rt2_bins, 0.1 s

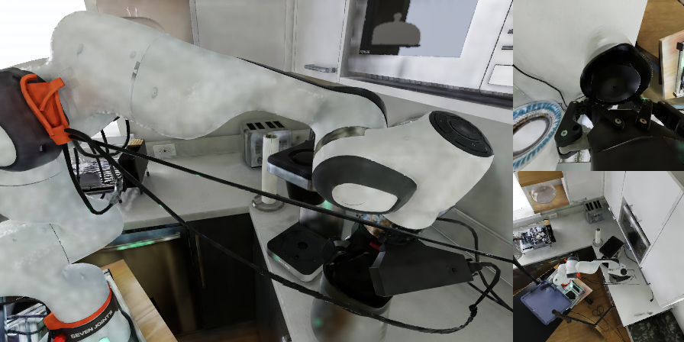R 423 -426 203, 21 31 -93, -83 56 0, 86. Camera 26 -571 601, 61 66 -44, 72 -69 -2

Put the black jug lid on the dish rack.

0 127 129 126 129 130 128 119
